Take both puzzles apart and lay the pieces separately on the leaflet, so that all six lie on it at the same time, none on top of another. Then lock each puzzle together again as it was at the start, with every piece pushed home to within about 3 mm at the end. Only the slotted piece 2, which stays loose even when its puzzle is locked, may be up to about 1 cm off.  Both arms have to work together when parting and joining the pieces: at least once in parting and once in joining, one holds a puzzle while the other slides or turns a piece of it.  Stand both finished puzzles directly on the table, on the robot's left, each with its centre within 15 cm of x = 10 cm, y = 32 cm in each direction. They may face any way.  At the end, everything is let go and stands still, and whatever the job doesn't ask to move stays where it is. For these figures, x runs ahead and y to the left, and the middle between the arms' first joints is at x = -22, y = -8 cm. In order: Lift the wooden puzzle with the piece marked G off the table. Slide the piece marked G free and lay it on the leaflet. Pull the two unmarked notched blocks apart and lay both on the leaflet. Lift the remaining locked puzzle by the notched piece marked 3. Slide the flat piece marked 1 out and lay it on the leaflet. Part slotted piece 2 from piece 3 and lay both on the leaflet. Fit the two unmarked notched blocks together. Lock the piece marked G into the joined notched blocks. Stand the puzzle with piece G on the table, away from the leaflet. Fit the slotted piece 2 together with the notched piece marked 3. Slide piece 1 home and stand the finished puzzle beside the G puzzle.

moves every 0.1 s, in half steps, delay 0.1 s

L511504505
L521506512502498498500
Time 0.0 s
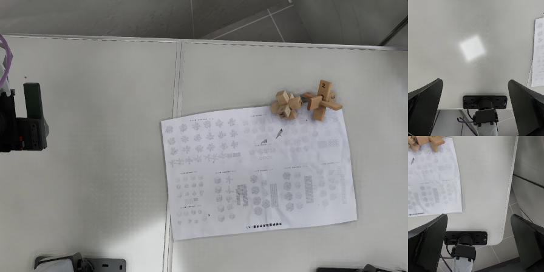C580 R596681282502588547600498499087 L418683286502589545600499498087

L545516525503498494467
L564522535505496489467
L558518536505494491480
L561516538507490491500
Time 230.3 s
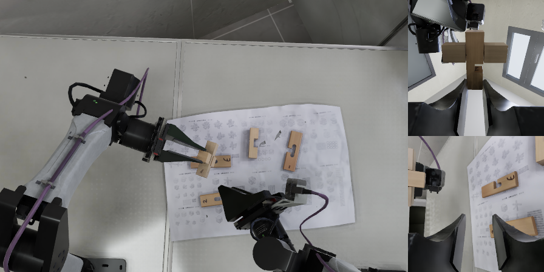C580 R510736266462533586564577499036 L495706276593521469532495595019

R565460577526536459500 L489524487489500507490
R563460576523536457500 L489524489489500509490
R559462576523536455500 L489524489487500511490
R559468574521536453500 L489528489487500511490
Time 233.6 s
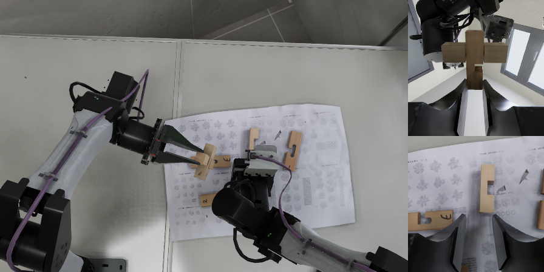C580 R521749281500551586600504497036 L494706275593518468533499595019

R524450536527524505500 L497514494497500506490
R522448536527524505500 L497514494497500506490
R524448536527524505500 L497514494497500506490
R524448536527524505500 L497514494497500506490
R522448536527524505500 L497514494497500506490
R522448534527524505500 L497512494
R522448534527524505500 L498510496
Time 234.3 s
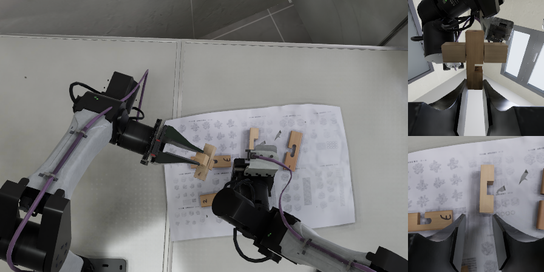C580 R521749282500551586600504497036 L494707275593520468533500594019

R522448536527524505500 L498506498
R522450534527524505500 L500502498
R522450534527524505500
R522448534527524505500
R500500500500500500500 L500500500500500500490
hold
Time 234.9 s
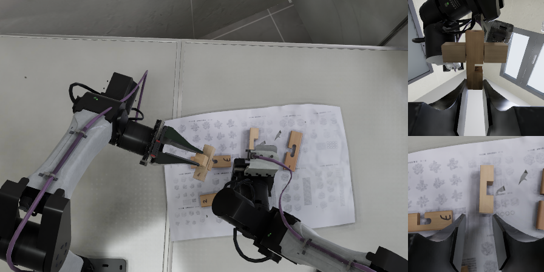C580 R521750281500551586600504498036 L494708275592520468533500594019

R502498504
R513486513510508499500
R511484513510508499500
R505492508506504499500
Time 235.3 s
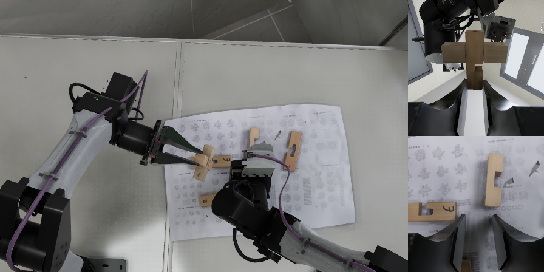C580 R519752279495556583600505502036 L494708275592520468533501594019

R502496502502502500500
R504496504
R507494505504506500500
R507494507504506500500
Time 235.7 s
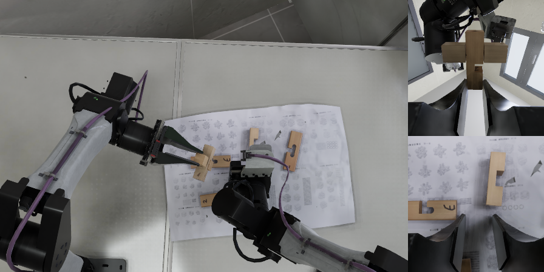C580 R519752279495557582600504503036 L494708275592520468533501594019

R507494507504506502500
R507494507506506501500
R507492507506506501500
R507494507506508501500
R507494507506508501500
R507492507506508501500
R509492507506506501500
R509492507506506501500
R507492507506508501500
R507494507506508501500
R507492507506508501500
R509492507506506501500
R507492507506506501500
R507494507506508501500
R507492507506508501500
R509492507506508501500
R507492507506506501500
R509494507506506501500
R509492507506508501500
R507492507506508501500
R509492507506508501500
R509492507506508501500
R509494507506506501500
R509492507506506501500
R509494507506508501500
R509494507506508501500
R507492507506508501500
R509492507506508501500
R507488507506506501500
R505484508506506503500
R501472510509506507500
R497460510509506511500
R498444516516506514500
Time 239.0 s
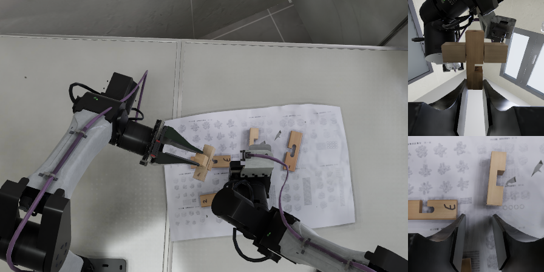C580 R518752279494557582600505504036 L494708275592520468533501594019

R498428522520508516500
R510416539532516515500
R522410552542524511500
R531412559545530509500
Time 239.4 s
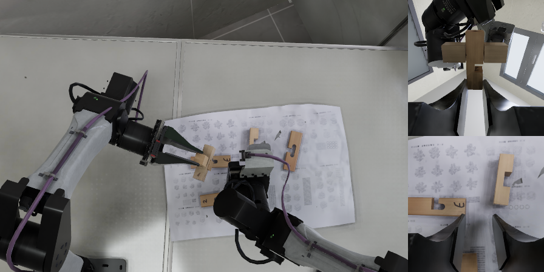C580 R516749279488556582599509508036 L494708275592520468533501594019

R539414562547534509500
R540422554543534507500
R540430548537532508500
R538440538531530507500
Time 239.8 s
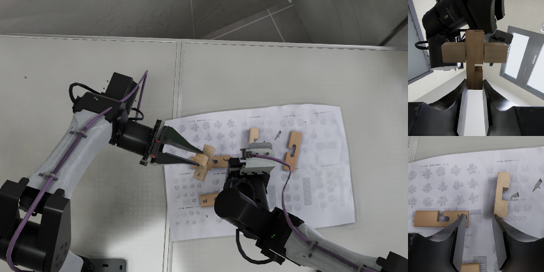C580 R516744283491548587599509505036 L494708275592520468533501594019

R538446534529526507500
R536448532527526507500
R536450530525526507500
R536450530525526507500
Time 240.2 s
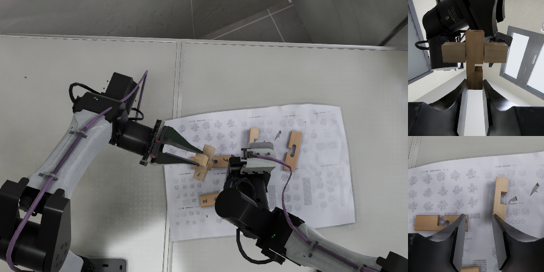C580 R516744283491547588599509505036 L494708275592520468533501594019

R536450530525526507500
R536450530525526507500
R535450528525526507500
R535450528525526507500
R535450528525526507500
R535452528523526508500
R535452528523524508500
R535452528523524508500
R533450528523524508500
R533452527523524508500
R533452527523524508500
R533452527523524508500
R533452527523524508500
R533452527523524508500
R531454525523524506500
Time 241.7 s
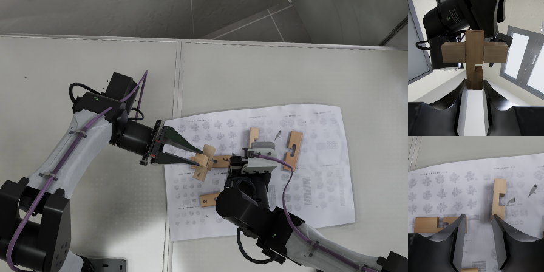C580 R517742284493545589599511503036 L494708275592520468533501594019

R527462521519520504500
R524474515514516502500
R521482512512514499500
R521484510510514499500
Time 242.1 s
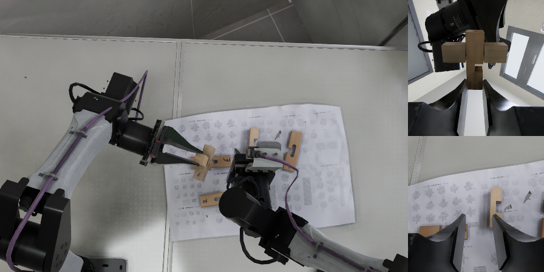C580 R518739286494541591599513500036 L494708275592520468533501594019

R519484510510514499500
R519486508508512497500
R519486508508512499500
R519486508508512499500
R519486508508512499500
R519486508508512499500
R519488508508512497500
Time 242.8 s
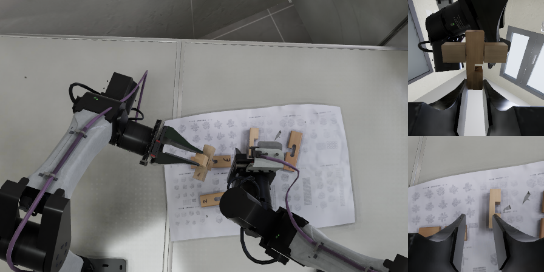C580 R519739286495540591599513499036 L494708275592520468533501594019

R517488508508510497500
R513492507506508497500
R511494505504506500500
R508494503504506500500
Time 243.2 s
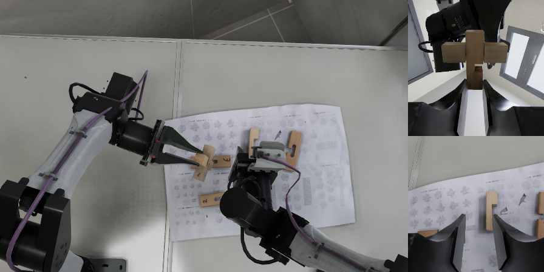C580 R520738286497539592599513497036 L494708275592520468533501594019

R508496503504506500500
R508496503504506500500
R506496503504504500500
R506496503
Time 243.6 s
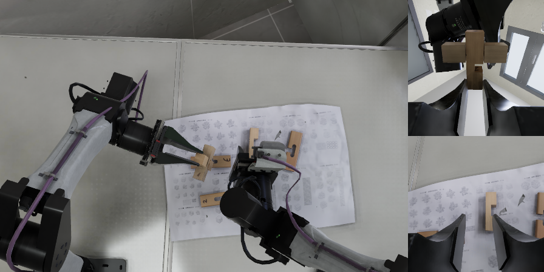C580 R520738287498538592599513497036 L494708275592520468533501594019

R506496501
R508500501502504498500
R508504501502504496500
R510514501499506494500
R514524502497506490500
R518536500494506487500
R520548500494506483500
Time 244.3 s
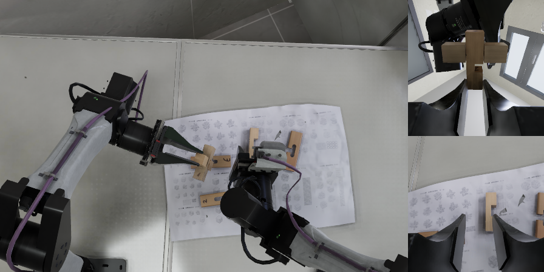C580 R520738287498538592599513497036 L494708275592520468533501594019

R518548500494506483500
R520548498494506483500
R518542500494506485500
R518538500494506485500
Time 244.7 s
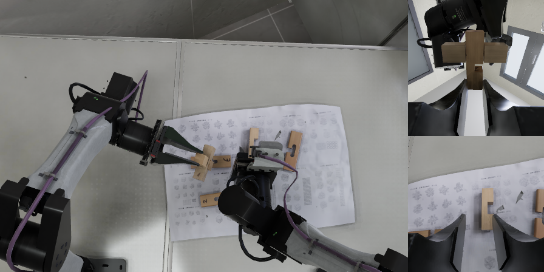C580 R521743287500541591600508496036 L494708275592520468533501594019

R518538498494506485500
R518536498494504485500
R516534498494504487500
R516534498494504487500
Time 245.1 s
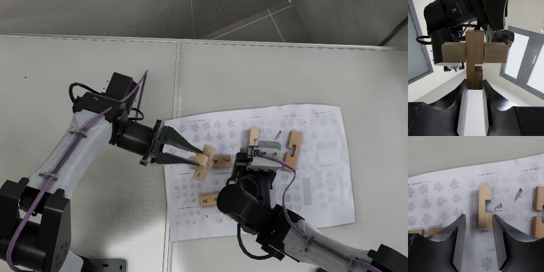C580 R522745287502542591600505495036 L494708275592520468533501594019

R516536496494504487500
R516534496494504487500
R514532496496504486500
R514526496497504488500
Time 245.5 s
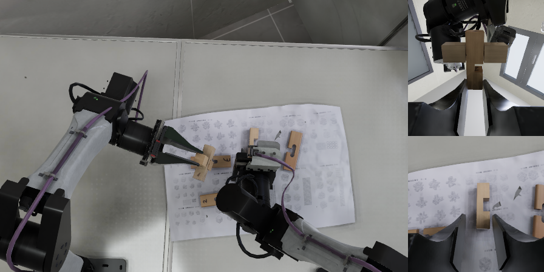C580 R522747286503543590600504495036 L494708275592520468533501594019

R514524496497504488500
R512522497497504490500
R512522497497504490500
R512522497497504490500
R512520499497504490500
R512522497497504490500
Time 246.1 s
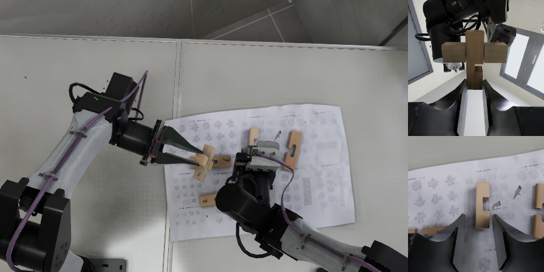C580 R523748286503543590600503495036 L494708275592520468533501594019

R512518499499504490500
R510512499499504492500
R510512499499504492500
R510512499499502492500
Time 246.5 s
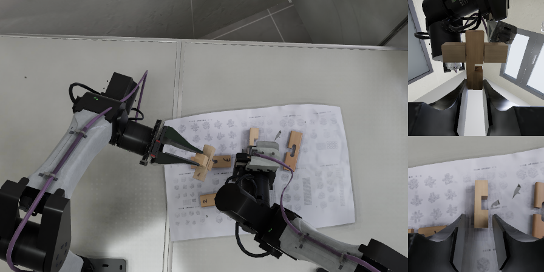C580 R523749286504544590600501495036 L494708275592520468533501594019

R508512499499502492500
R508512499499502492500
R508512499499502494500
R508512499499502494500
R508512499499502494500
R508512499499502494500
R508512499499502494500
R508510499499502494500
R506506499
R504502500
hold
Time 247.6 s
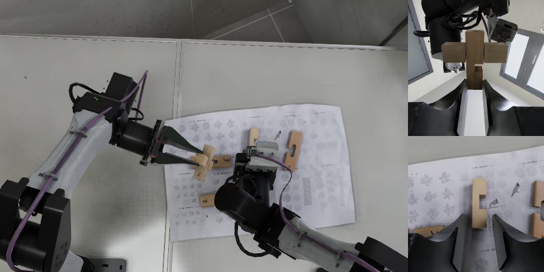C580 R524750286505544590600500494036 L494708275592520468533501594019

hold
hold
hold
hold
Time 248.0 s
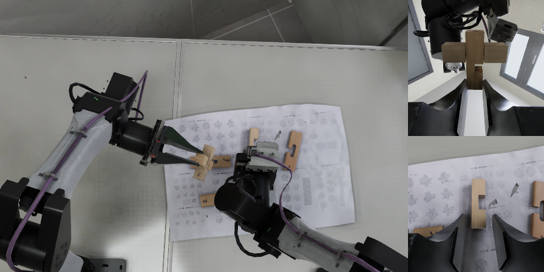C580 R524750286506543590600500494036 L494708275592520468533501594019

R502502498500500498463
R502502498500500498463
R500502498498500498482
R502502498498500498482
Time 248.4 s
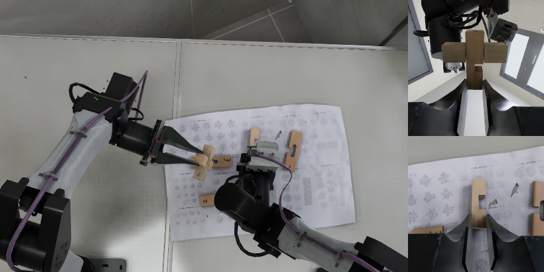C580 R524750286506543590600499493019 L494708275592520468533501594019

R500502498498500498482
R498492500500500502490
R496484500502500504490
R492462503505500509490
R489438505510500517490
R485412508513498527490
R479392510516498534490
R477404511506494536490
R475422511496488535490
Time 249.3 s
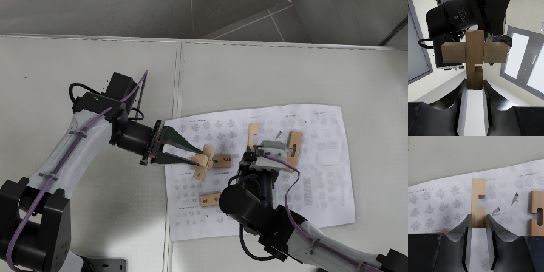C580 R522738288502538593599511494019 L494708275592520468533501594019

R467444514484480538490
R453452513475472543490
R443452510471468547490
R436454505467464548490
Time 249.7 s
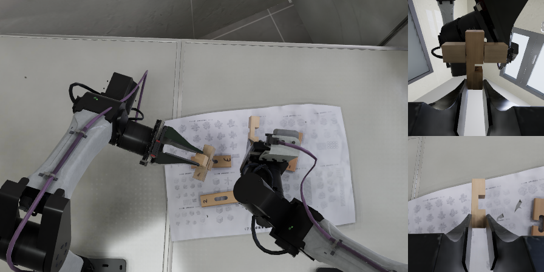C580 R522734291492546588597524497019 L494708275592520468533501594019

R436452499467462550490
R435450497468460552490
R437444493468460554490
R437436491468460556490
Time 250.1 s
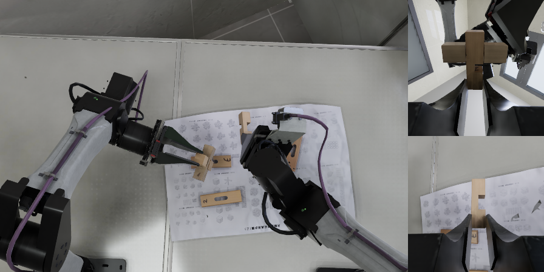C580 R519733293474558577592540501019 L494708275592520468533501594019

R436430489470460556490
R438428487470460558490
R442430484470460556490
R446432482470458556490
